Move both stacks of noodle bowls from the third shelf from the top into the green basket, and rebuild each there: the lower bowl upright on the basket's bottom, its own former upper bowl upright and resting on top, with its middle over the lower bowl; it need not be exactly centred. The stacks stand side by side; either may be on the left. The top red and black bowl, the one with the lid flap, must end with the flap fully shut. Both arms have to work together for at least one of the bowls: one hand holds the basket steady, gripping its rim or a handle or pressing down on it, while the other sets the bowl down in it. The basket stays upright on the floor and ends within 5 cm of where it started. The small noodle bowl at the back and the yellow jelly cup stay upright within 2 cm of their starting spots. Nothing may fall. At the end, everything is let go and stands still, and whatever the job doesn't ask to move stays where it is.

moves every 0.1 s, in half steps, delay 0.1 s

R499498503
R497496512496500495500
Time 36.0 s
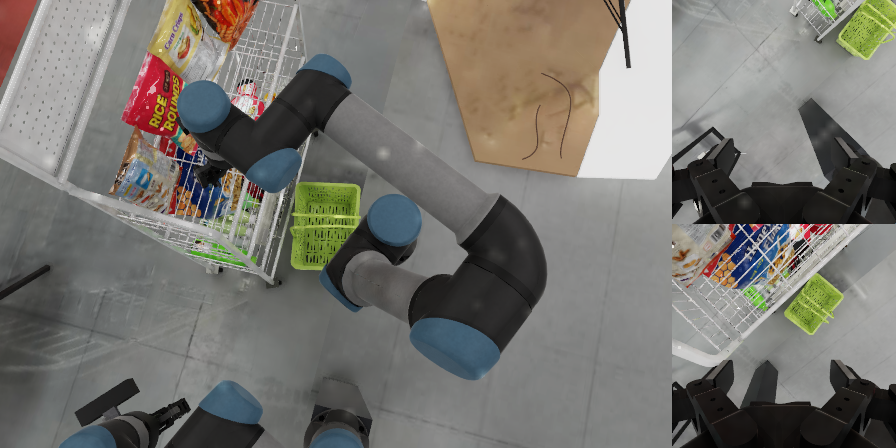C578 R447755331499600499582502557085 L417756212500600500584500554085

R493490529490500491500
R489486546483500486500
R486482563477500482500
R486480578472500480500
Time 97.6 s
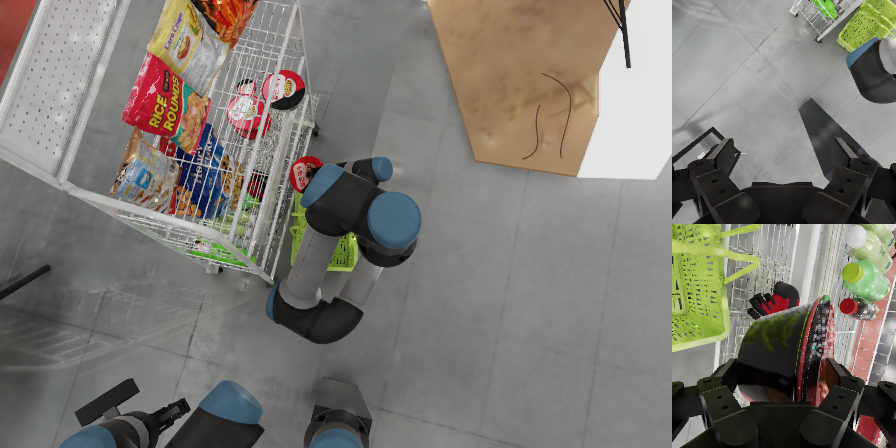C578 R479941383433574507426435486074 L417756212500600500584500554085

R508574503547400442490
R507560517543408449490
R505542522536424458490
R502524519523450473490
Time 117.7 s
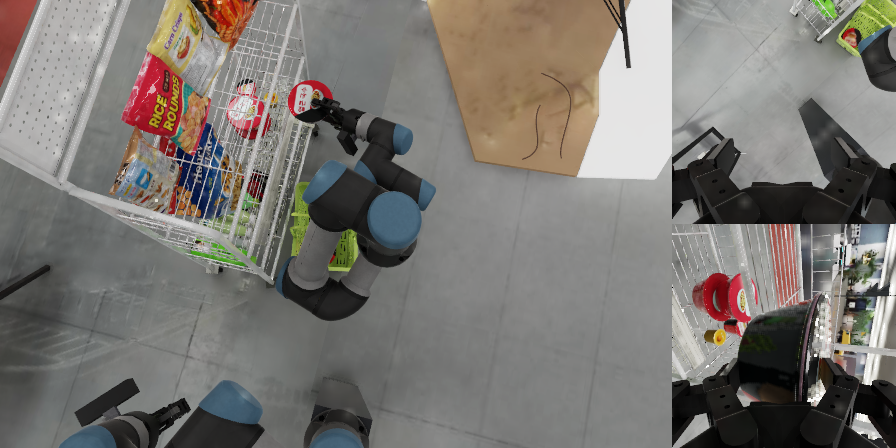C578 R482866415421538548467408519068 L417756212500600500584500554085

R502506499500498496490
R507530495505494487490
R512562493510486472490
R518594486516480461490
R522612481517472453490
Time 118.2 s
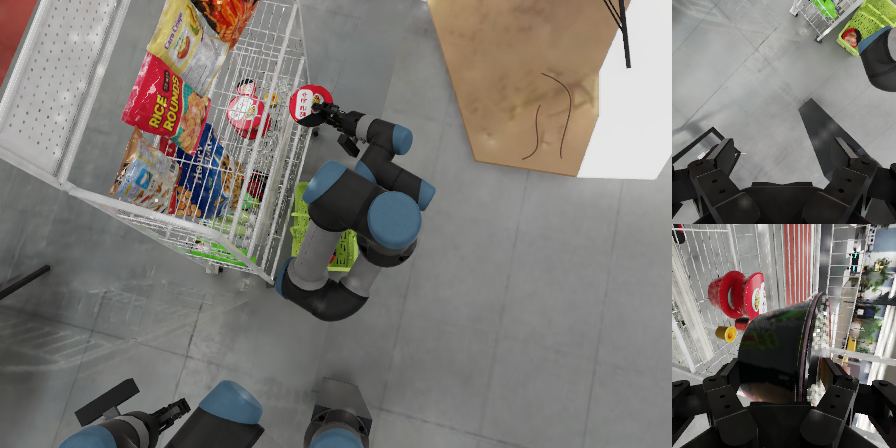C578 R484875414424547545453413511068 L417756212500600500584500554085

R526620475518468451490
R528616475516464452490
R526604474514466457490
R522584475510470467490
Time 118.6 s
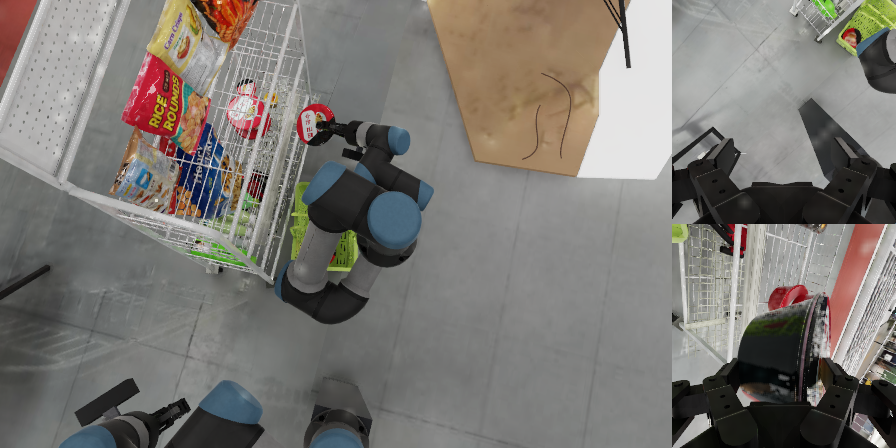C578 R490897409433566535427433487068 L417756212500600500584500554085

R514554483506480480490
R505526491502490490490
R501508497
R499504498
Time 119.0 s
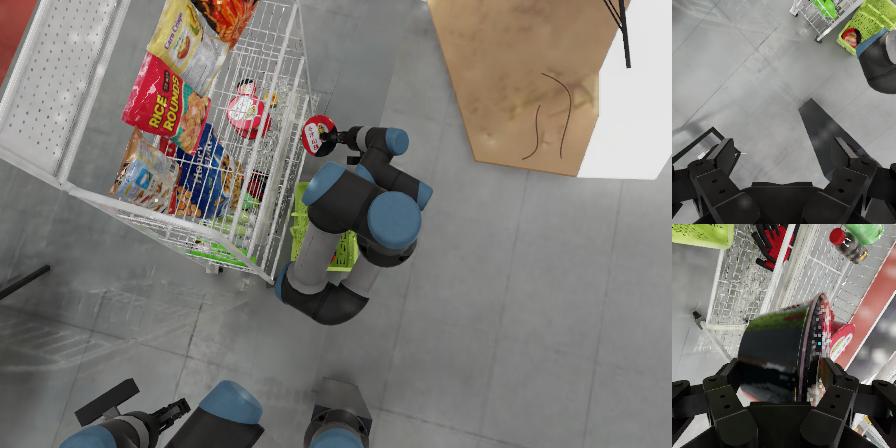C578 R491902408436569532424438481068 L417756212500600500584500554085

R499504498
hold
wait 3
R497514497500494496490
R490544487501480487490
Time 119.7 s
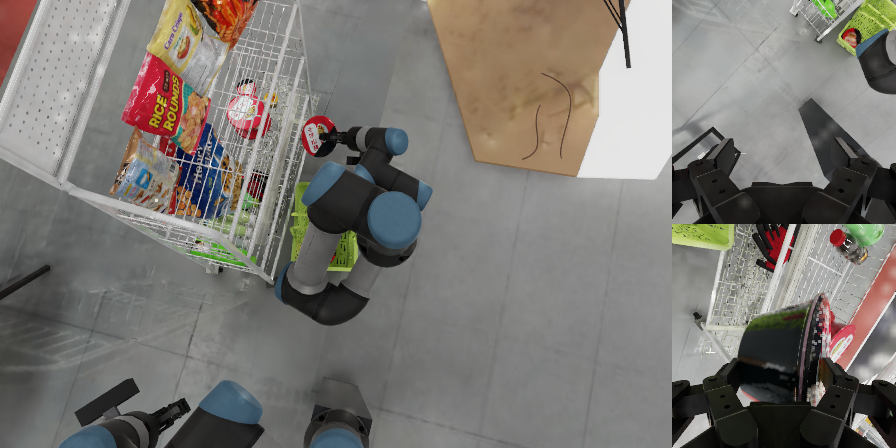C578 R491903407436570532424438481068 L417756212500600500584500554085

R481586476502460475490
R474624461506438463490
R473650453506420454490
R474662446508406448490
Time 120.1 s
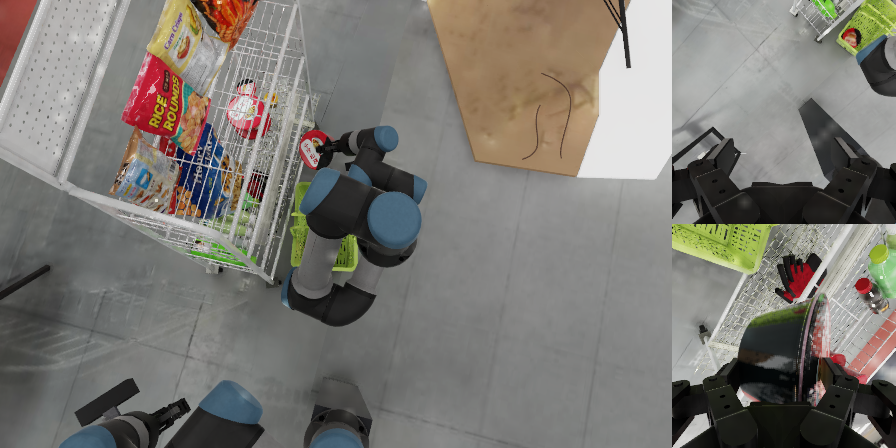C578 R487923401444582512424455453068 L417756212500600500584500554085

R481664445508398448490
R488656446509392450490
R493640453506392454490
R497618462503398457490
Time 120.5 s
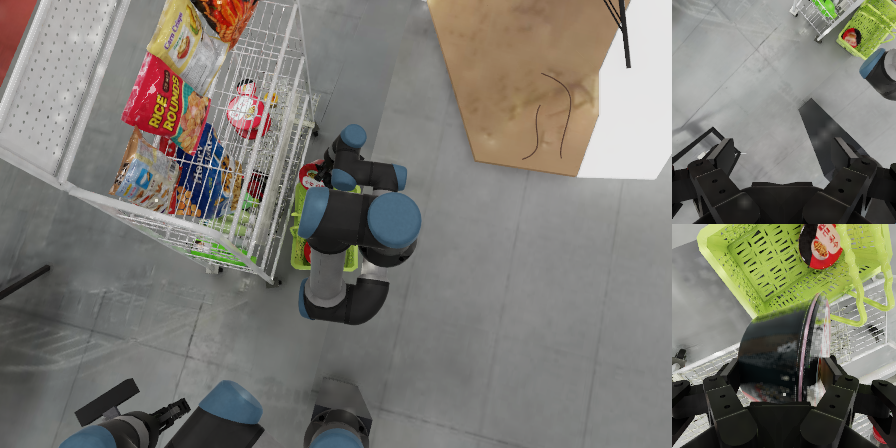C578 R484952390474596488461478411068 L417756212500600500584500554085

R500594474502412464490
R502568484501432473490
R501540493502458484490
R499516498501482493490
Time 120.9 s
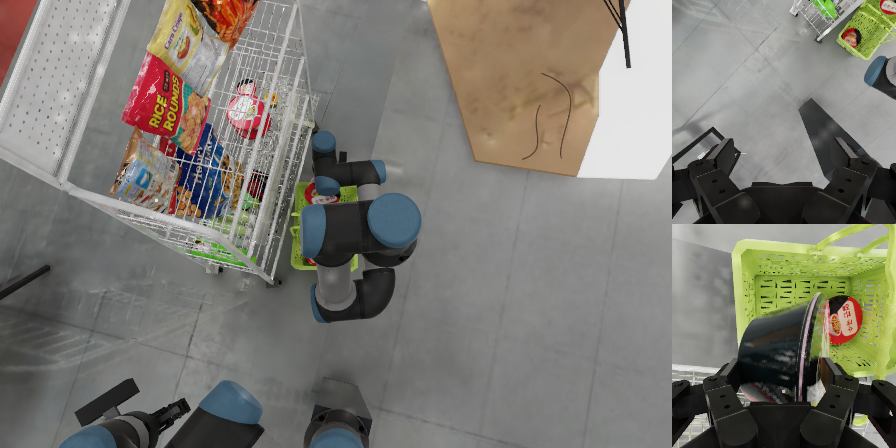C578 R484967386500598483503483402068 L417756212500600500584500554085

hold
hold
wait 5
R499508498498500501490
R499532492492500501490
